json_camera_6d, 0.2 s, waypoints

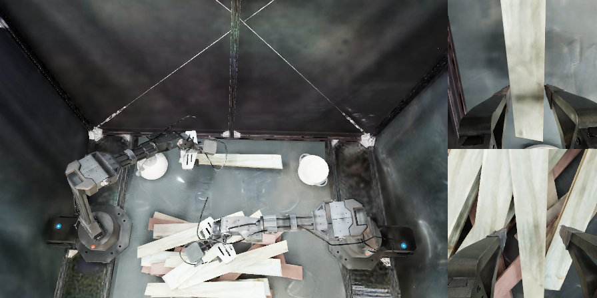R -33 330 1073, -20 53 82, -56 -75 35, 62. L -106 35 1285, 28 33 90, -5 94 -33, 40. Camera 1251, 0 -41 -91
{"right": {"position": [-0.033, 0.330, 1.073], "rotation": [-0.802, 0.396, -0.447, -0.564, -0.748, 0.350], "gripper": 0.062}, "left": {"position": [-0.106, 0.035, 1.285], "rotation": [0.960, -0.045, -0.277, -0.051, 0.942, -0.331], "gripper": 0.040}}

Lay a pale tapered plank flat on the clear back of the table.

{"right": {"position": [-0.034, 0.330, 1.065], "rotation": [-0.794, 0.394, -0.463, -0.569, -0.749, 0.339], "gripper": 0.062}, "left": {"position": [-0.112, 0.041, 1.294], "rotation": [0.965, -0.052, -0.256, -0.042, 0.936, -0.349], "gripper": 0.028}}
